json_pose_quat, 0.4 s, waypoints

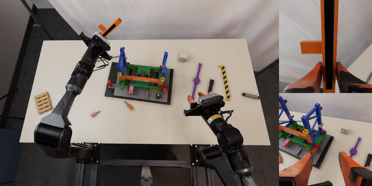R 226 -217 292, 81 27 -53, 28 -96 -6, 48. L 502 200 332, 94 -17 -29, -33 -68 -66, 20. Camera 2 -3 980, 33 3 -94, 2 -100 -3
{"right": {"position": [0.226, -0.217, 0.292], "rotation": [0.094, -0.867, -0.109, -0.477], "gripper": 0.048}, "left": {"position": [0.502, 0.200, 0.332], "rotation": [0.170, -0.718, 0.362, -0.569], "gripper": 0.020}}

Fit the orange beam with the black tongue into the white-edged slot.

{"right": {"position": [0.265, -0.171, 0.337], "rotation": [0.288, -0.860, 0.085, -0.413]}, "left": {"position": [0.489, 0.090, 0.345], "rotation": [0.173, -0.521, 0.524, -0.651], "gripper": 0.000}}
